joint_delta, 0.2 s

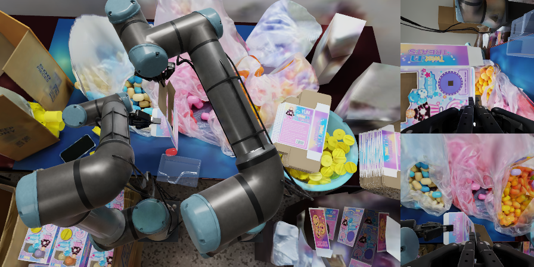R joints 116 -87 70 -69 -99 207, 392 125 429, -1 -17 -99, 0 -99 17, 2. L joints 109 -83 119 -65 -159 63, 349 165 221, -1 -98 -17, -1 17 -98, 2. Camera -103 0 1209, 38 0 -93, 0 -100 0

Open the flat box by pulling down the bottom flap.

R503493502512505492532 L500500500500500501498
